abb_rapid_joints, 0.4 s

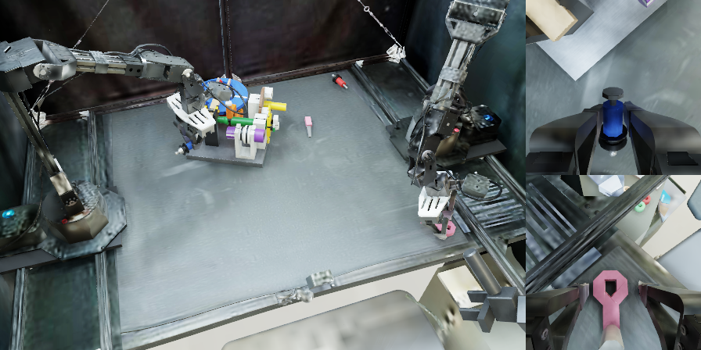R joints 43 3 49 46 46 -126, -260 -356 17, -39 -36 -85, -70 72 2, 55. L joints 19 -1 27 0 63 -5, 104 171 98, -1 -1 -100, -92 -40 1, 17. Camera -712 228 864, 64 -19 -74, -29 -96 0
T_ROB_R: MoveAbsJ [43.1,3.4,49.1,46.4,46.3,-126.1], vmax, fine, tool0;
T_ROB_R: g_MoveTo 55.1;
T_ROB_L: MoveAbsJ [19.4,-0.8,27.0,0.0,63.3,-4.9], vmax, fine, tool0;
T_ROB_L: g_MoveTo 16.7;

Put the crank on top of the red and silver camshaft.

T_ROB_R: MoveAbsJ [43.2,3.4,49.1,46.5,46.3,-126.1], vmax, fine, tool0;
T_ROB_L: MoveAbsJ [9.5,6.5,18.2,-0.1,65.0,-7.3], vmax, fine, tool0;
T_ROB_L: g_MoveTo 0.0;
